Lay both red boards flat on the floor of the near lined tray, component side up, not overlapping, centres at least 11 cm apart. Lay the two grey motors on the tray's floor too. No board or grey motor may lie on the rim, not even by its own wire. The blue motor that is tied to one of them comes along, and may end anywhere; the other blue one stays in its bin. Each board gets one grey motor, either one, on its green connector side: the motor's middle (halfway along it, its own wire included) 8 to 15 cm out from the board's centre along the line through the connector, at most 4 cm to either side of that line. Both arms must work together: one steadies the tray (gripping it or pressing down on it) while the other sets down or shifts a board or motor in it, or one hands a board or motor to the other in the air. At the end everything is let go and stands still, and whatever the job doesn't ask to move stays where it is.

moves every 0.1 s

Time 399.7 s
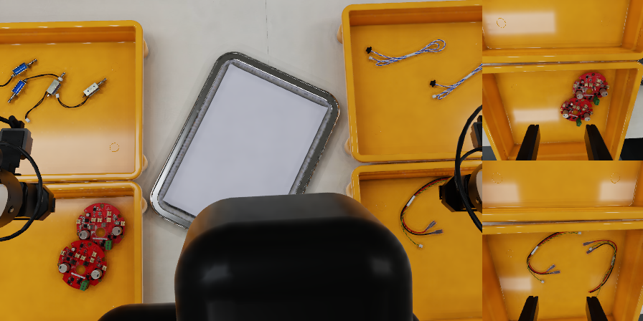C580 R596740280506600504600493501042e607691217 L418732277504598519600496500043e395683214

R491501502500502500500 L501506491501505500500
R483502504501504500500 L502511483503509500500
R471503508502505500500 L503520469504514500492e492481460
R463505510502507501500e498503516 L504525461505518499492e494476450
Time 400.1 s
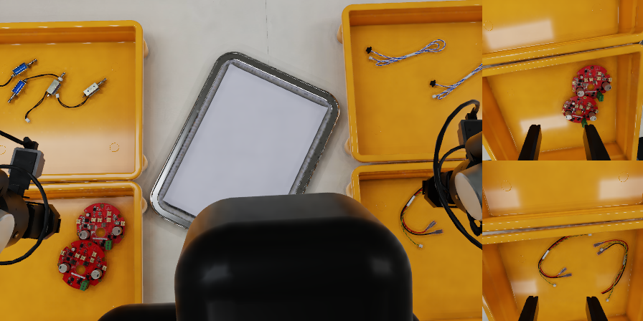C580 R588741282507600505600494493042e605692220 L420737270508597524599496483038e395680204

R452506512503508502500e495505523 L503533454504522500489
R447506514503510501500 L504537454506523500493
R441507515503510501500 L504538461505520499500
R439507515503510501500e483508538 L503536468503517499500
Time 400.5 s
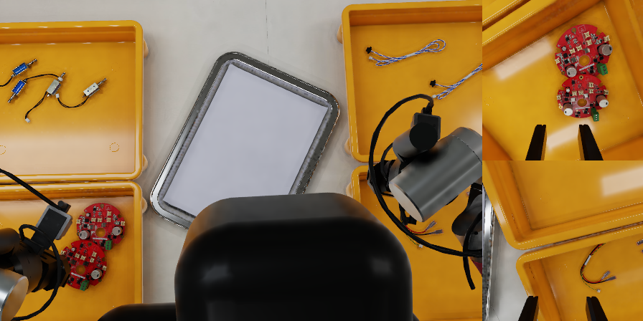C580 R566744286506599508597496477042e599696230 L422751255516594529588499452030e398674186

R441508515503510501500e479507538 L501528480502509500500
R441508516504510501500 L501521486
R446516514503510501500 L501510494
R451523512503510501500e469509520 L500503498
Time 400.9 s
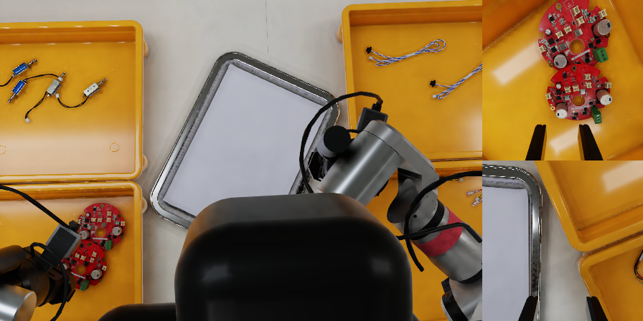C580 R544750291506599512592499461042e588700242 L422758250518594529586500448030e401674182

R465527508502507501500e481503515
R476527506
R487522504
R490515502
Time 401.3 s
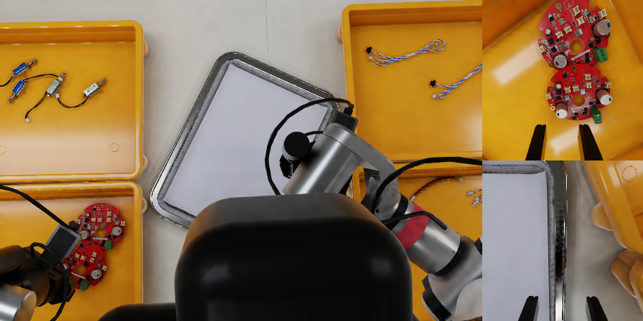C580 R535760293506599513590500457042e582702245 L422758250518594529586500448030e401674182

R496507502
R498502500e502498504
Re503497504
hold
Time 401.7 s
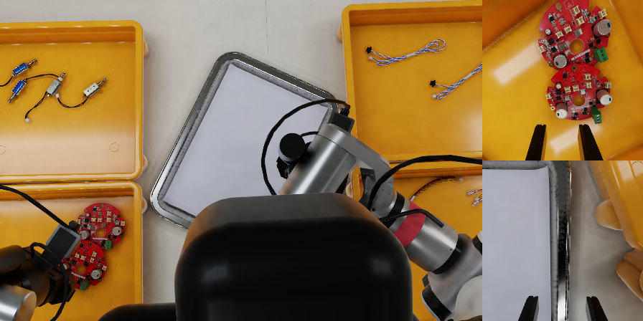C580 R534761293506599513590500457042e582701246 L422758250518594529586500448030e401674182

hold
hold
R499509499500501500500 L499508498
R498518498 L498516497
R499521497 L499520497
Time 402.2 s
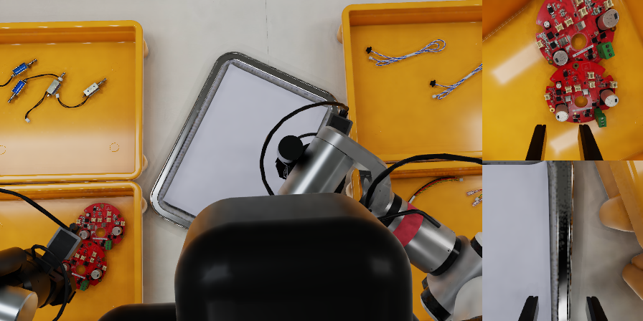C580 R534765293506599513590500457042e581702245 L422762250518594529586500448030e402675182

R499518497 L500520499
R500513498 L500516500
R500510498 L500513501
R500505499 L501509501
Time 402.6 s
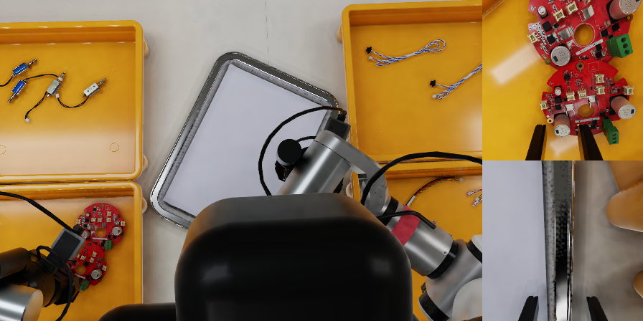C580 R534770293506599513590500456042e580702244 L421769249518594529586500448030e403678183

R499502499e503498504 L501507500
R499501499500500500460e503497504 L501503501500501500470
R501500500500500500460 L500501501500501500470
R501500500500500500472 L501500501500500500483
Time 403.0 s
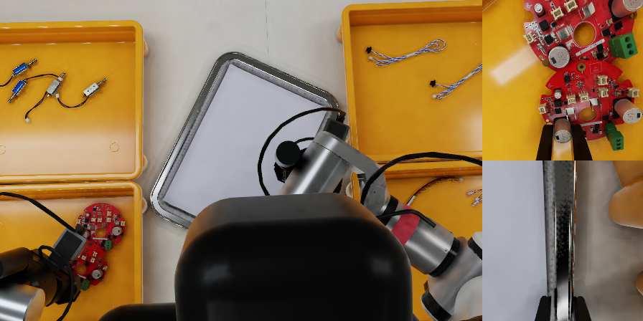C580 R533770292506599513590500456018e581702245 L421770249518594529585500448015e403679183

R500500500500500500483 L500500500500500500485
R500500500500500500483 L500500500500500500485
R500500500500500500483 L500500500500500500485
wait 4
L500490500
L500481500
L498467500
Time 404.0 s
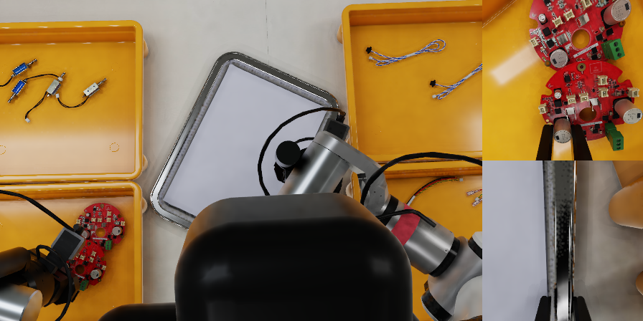C580 R533770292506599513590500456018e581702245 L422764250518594529586499448015e402677183

L497458499
L508453509500499501490
L519453518500497501490
L535471533502496500490
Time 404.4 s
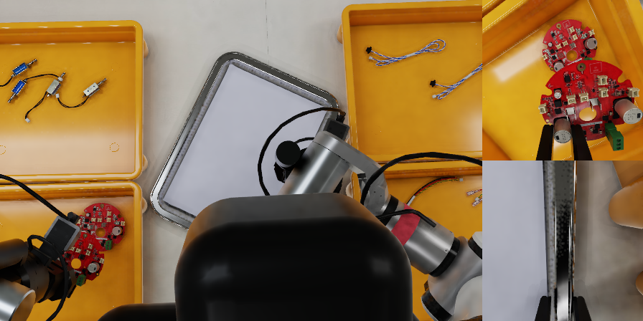C580 R533770292506599513590500456018e581702245 L426747254516595529588500452015e399674186

L544491541502496500490
L552500545501496499490
L552501546501496499490
L552501545501496499490
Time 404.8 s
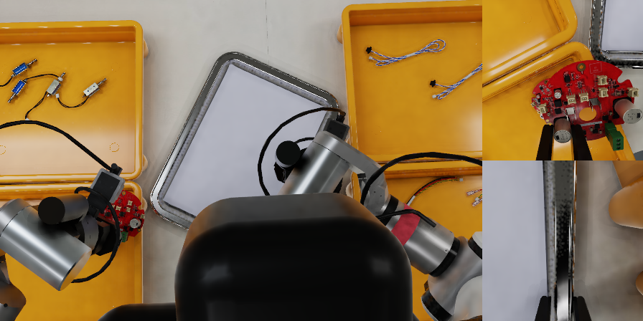C580 R533770292506599513590500456018e581702245 L445747272513594530591500459015e405692208

L552501544501495499490
L552501544501495499490e533521562
L552501544501495500490e534513561
L550500544501496501490
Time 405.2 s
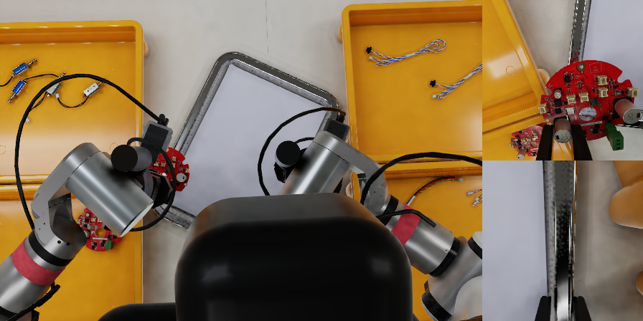C580 R533770292506599513590500456018e581702245 L464748290511594532594500467015e418701232

L552500543501495499490
L551504543500495499490
L550506542500495500490e543492546
L545516537501496500490e538489538
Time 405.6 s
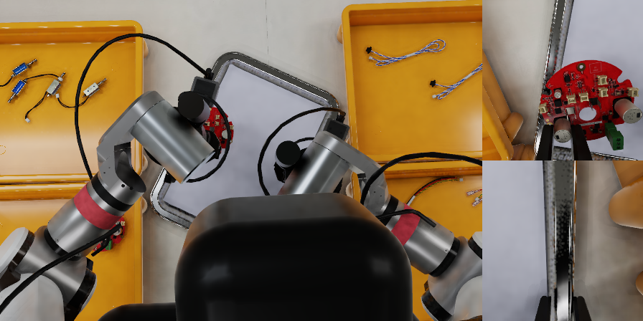C580 R533770292506599513590500456018e581702245 L483751308509594533597500475015e435701250

L539526533501497500490
L527532522
L519530515
L510524508
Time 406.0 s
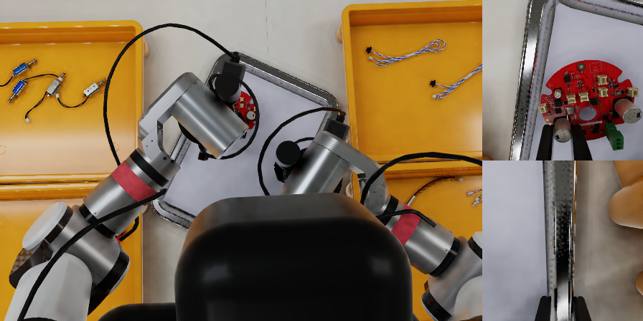C580 R533770292506599513590500456018e581702245 L493762317508594533597500477015e446699257

L507517505
L504511504e503495508
L503508502e499494508
L500503502
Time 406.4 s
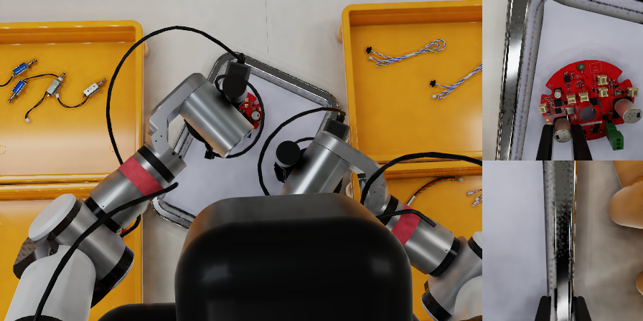C580 R533770292506599513590500456018e581702245 L495768318508594533597500477015e448698259

hold
hold
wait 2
L501500501
L502500502
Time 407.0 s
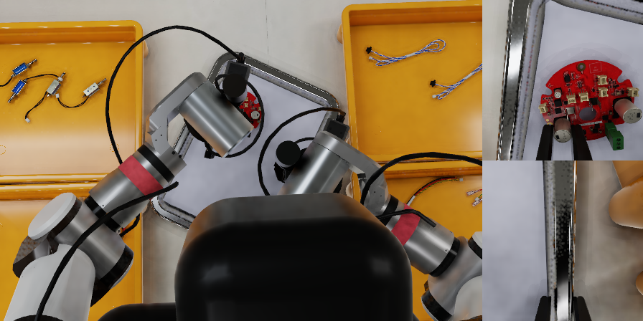C580 R533770292506599513590500456018e581702245 L495768318508594533597500477015e448697259

L502500502
L503500501
L502501501
L502501501e499495506
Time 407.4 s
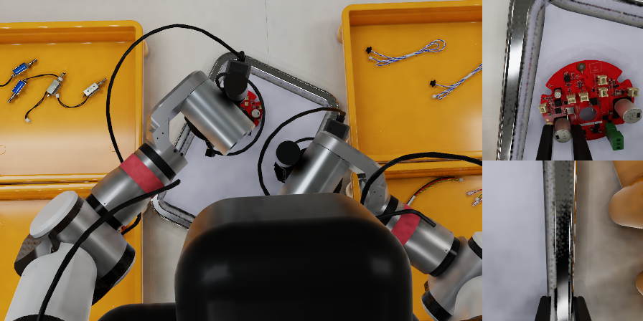C580 R533770292506599513590500456018e581702245 L495768319508594533597500477015e449697260

L502501502e499494507
L500500503
L501501502
L502501501
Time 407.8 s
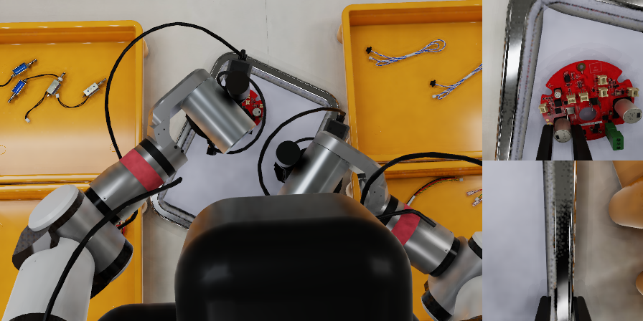C580 R533770292506599513590500456018e581702245 L496768320508594533597500477015e449696262

L502502501
L501502500
L501502500
L501503500e498496505
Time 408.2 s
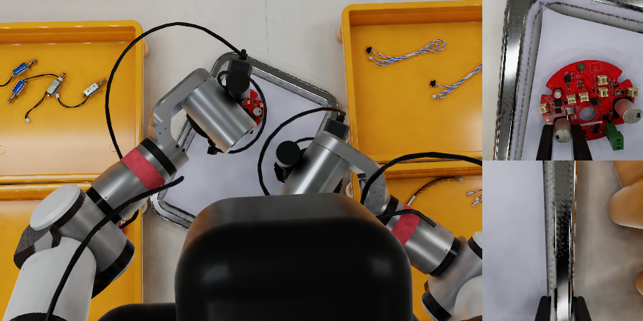C580 R533770292506599513590500456018e581702245 L496769320508594533597499477015e449695262

L501503499e498496505
L498502501
L499503500
L500500500
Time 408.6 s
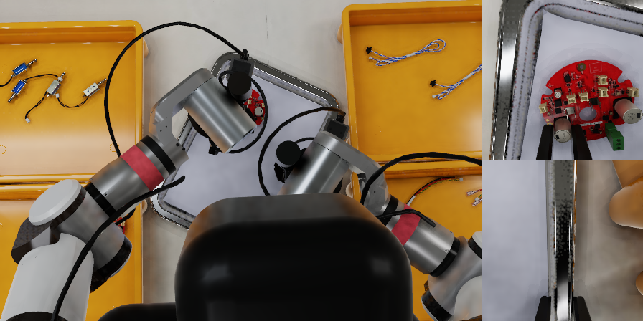C580 R533770292506599513590500456018e581702245 L497770320509594533597499477015e449694263

L500500500
hold
hold
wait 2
L500500499500500500515
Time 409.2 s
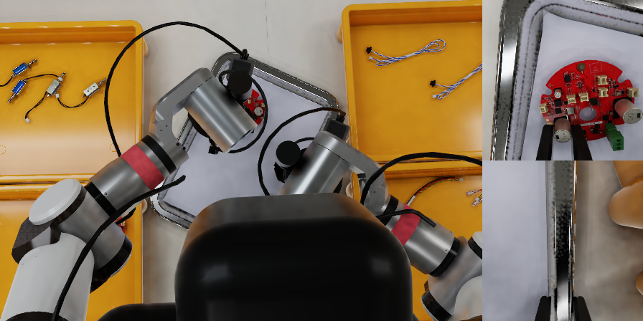C580 R533770292506599513590500456018e581702245 L496770320508594533597500477016e449694263

L500500499500500500515
L500500500500500500512
hold
hold
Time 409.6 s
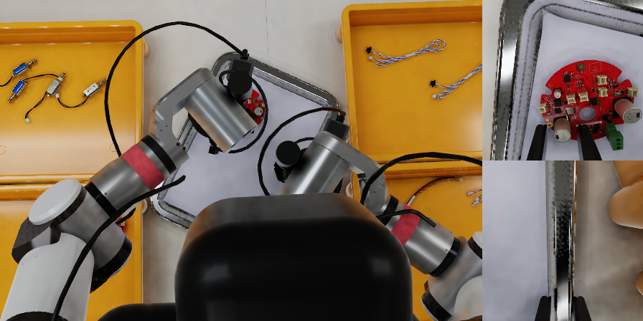C580 R533770292506599513590500456018e581702245 L496770320508594533597500477028e449694264

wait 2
L500490500
L500480500
L499464500
L497454500
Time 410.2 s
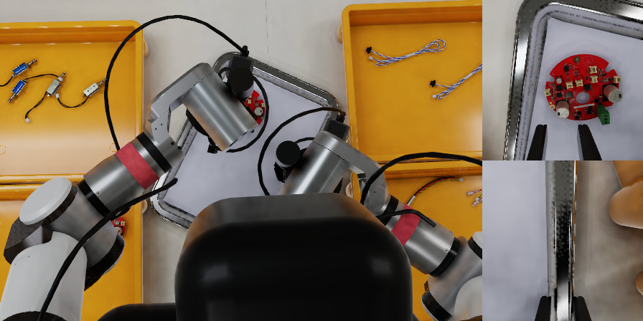C580 R533770292506599513590500456018e581702245 L496760319508594532597500477028e444694264

L482454489
L467459477
L452480465
L448495461
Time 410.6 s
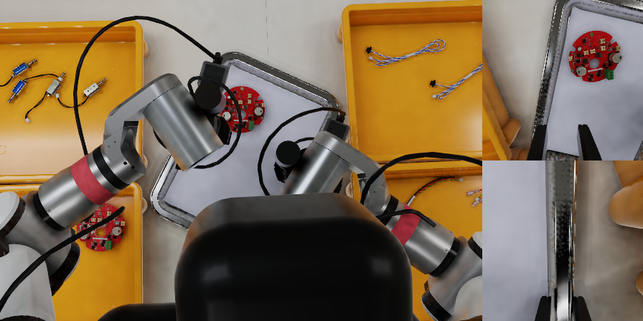C580 R533770292506599513590500456018e581702245 L483747309509594534597499476028e428693258

L443504457e438494467
L444503458e439486465
L444503458
L445502457
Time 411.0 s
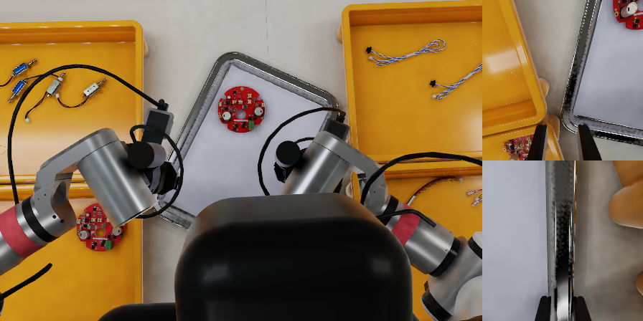C580 R533770292506599513590500456018e581702245 L461748291509594534597500477028e405688242

L445502458
L445502457
L446506458
L448509459
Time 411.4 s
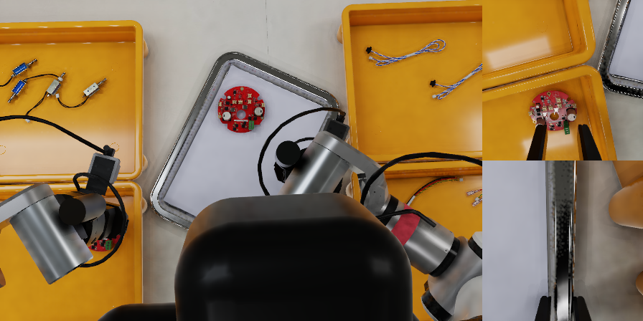C580 R533770292506599513590500456018e581702245 L441749273509594534597499477028e389673223

L458517468
L469523476
L481522485
L488517491
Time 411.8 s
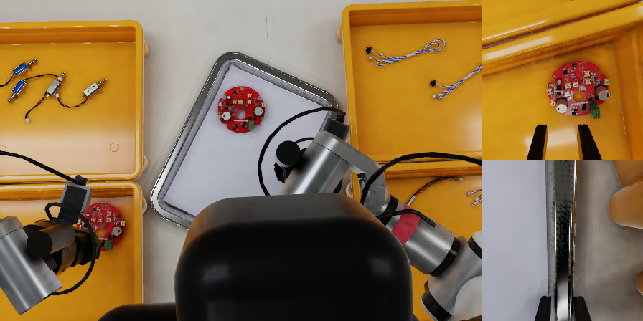C580 R533770292506599513590500456018e581702245 L430757265508594533597500477028e385664215

L496509496
L499503499
hold
hold
L502507501
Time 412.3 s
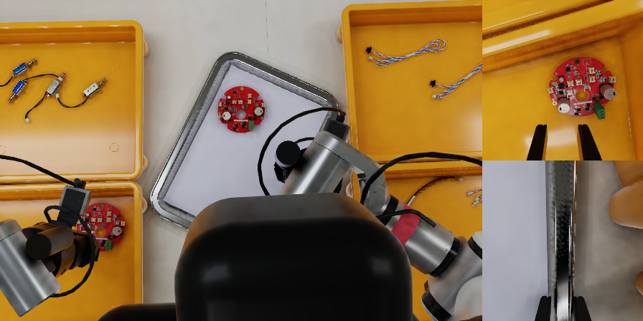C580 R533770292506599513590500456018e581702245 L429759264508594533597500477028e385665215

L503515502500501500500
L503519503
L502519503
L502516502
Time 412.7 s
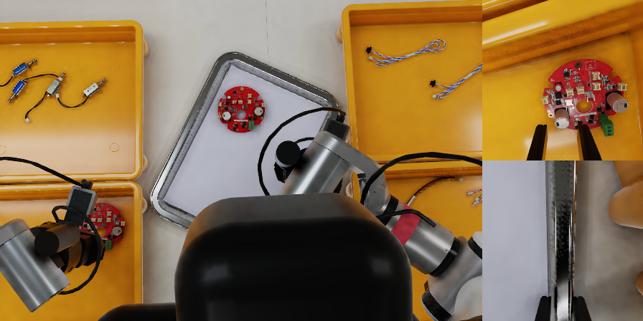C580 R533770292506599513590500456018e581702245 L430766264508594533597500476028e388671214

L501512502
L501508502
L501506501
L501503501500501500471
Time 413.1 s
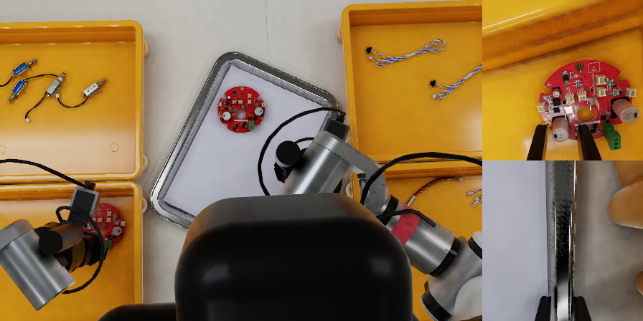C580 R533770292506599513590500456018e581702245 L430770264508594533597500476022e389674214

L500501501500501500471
L500500502500500500484
L500500501500500500485
L500500501500500500485
L500500500500500500485
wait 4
L500490500
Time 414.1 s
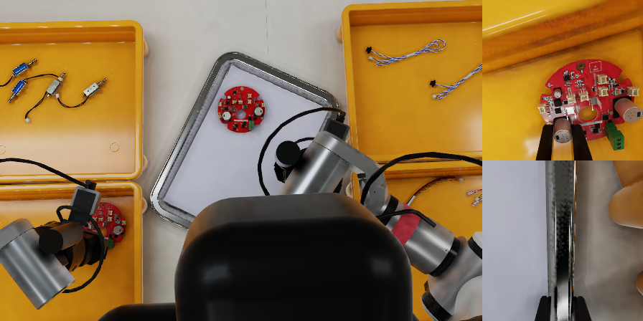C580 R533770292506599513590500456018e581702245 L430769265508594533597500476015e389673214

L499481500
L498469501500499500490
L497461500500498500490
L509454504501492500490
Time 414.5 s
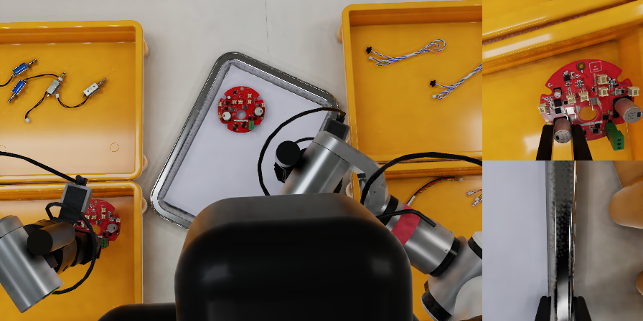C580 R533770292506599513590500456018e581702245 L430756265507594533598500480015e386667216

L520453506500486500490
L541471513501484499490
L555491519501483499490
L566501519501483498490
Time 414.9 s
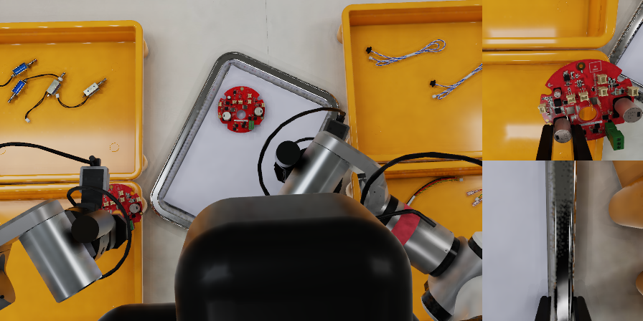C580 R533770292506599513590500456018e581702245 L446747270498594533600501505015e394680222

L565502520501483499490
L564506518501484498490
L563510518501484498490
L553521515500484499490
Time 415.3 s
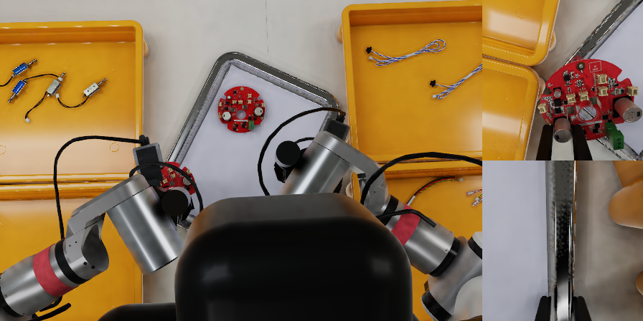C580 R533770292506599513590500456018e581702245 L470751279490594533595500530015e417700234

L546529513500485500490e548517519
L531531508499491500490e531508514
L523529507500497500490
L511523504
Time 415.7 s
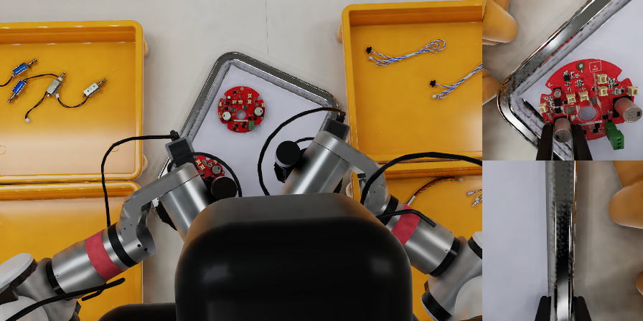C580 R533770292506599513590500456018e581702245 L481763282486594531591500541015e430705239

L509517501
L504511502
L503508501
L502503501
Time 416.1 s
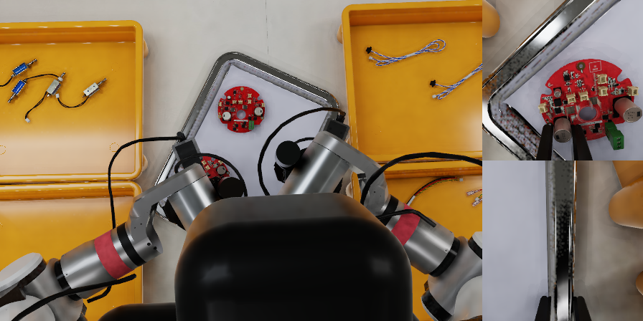C580 R533770292506599513590500456018e581702245 L483768283486594531591500541015e432705239

Le498498505
Le497498505
hold
hold
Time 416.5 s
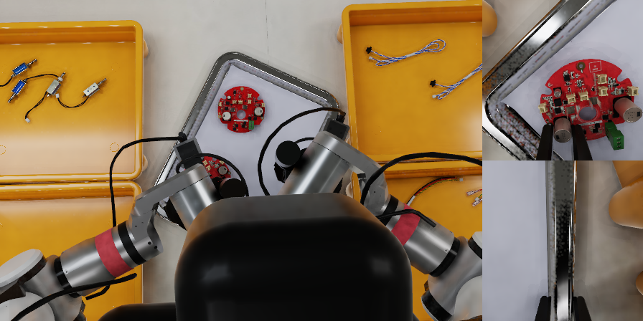C580 R533770292506599513590500456018e581702245 L483768283486594531591500541015e432705240

hold
L500501500
L500502500
L499503500
L499503500
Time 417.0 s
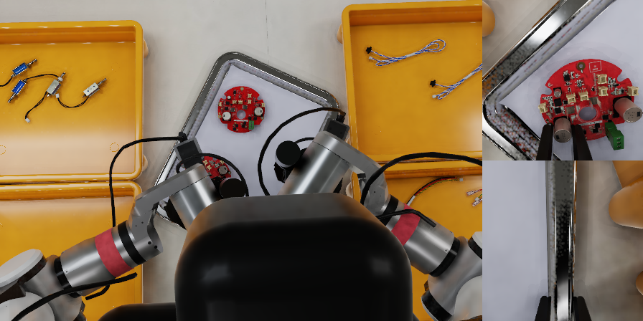C580 R533770292506599513590500456018e581702245 L484768283487594531591500541015e432705240

L500503500
L500503500
L500502500e497498504
L500502499e497497505
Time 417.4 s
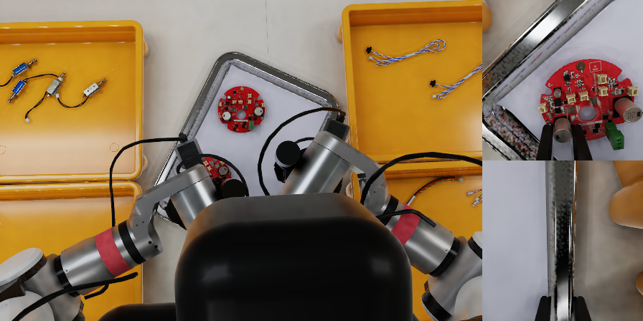C580 R533770292506599513590500456018e581702245 L484769283487594531591500541015e432705240

L499503500
L500503500
L500500500
hold
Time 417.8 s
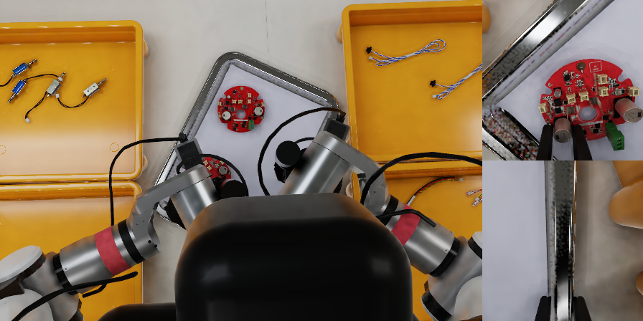C580 R533770292506599513590500456018e581702245 L483770283487594531591500541015e431704241

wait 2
L500500500500500500515
L500500500500500500515
L500500500500500500512
hold
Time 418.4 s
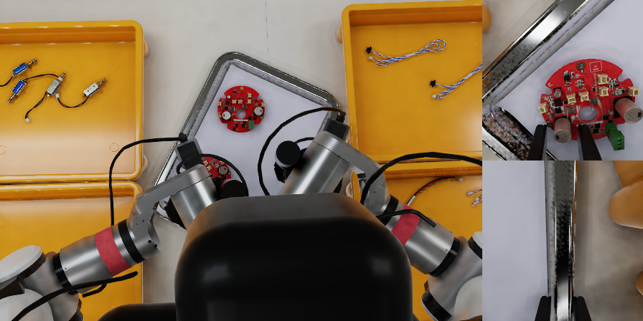C580 R533770292506599513590500456018e581702245 L483770283487594531591500541028e431704241

hold
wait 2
R500500500500500500525 L500490500
R500500500500500500525 L500480500
R500500500500500500520 L500465503501505499500
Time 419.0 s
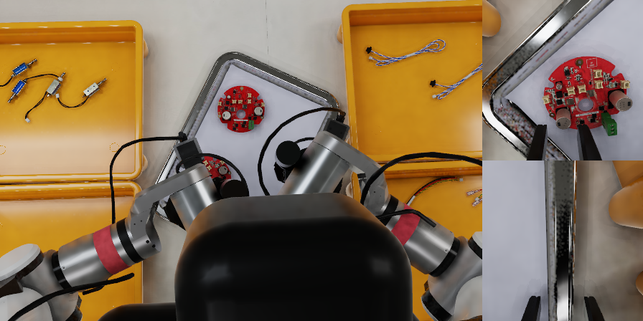C580 R533770292506599513590500456040e581702245 L483764282487594531592500539028e430703243

L498455504501510500500
L488455517501518500500
L478461528502524500500e465468530
R500490500 L465478539503524501500e456461527
